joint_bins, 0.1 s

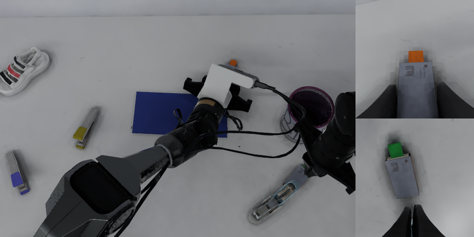R joints 8 94 -60 5 63 61, 275 -239 87, -5 7 -100, -84 -55 0, 0. L joints -45 144 -101 -59 -21 45, 513 -101 13, 83 -35 -45, -39 -92 0, 30. Camera 1 8 868, 44 0 -90, -1 -100 0

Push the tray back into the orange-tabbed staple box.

128 128 128 128 128 128 0 128 128 128 127 129 129 124
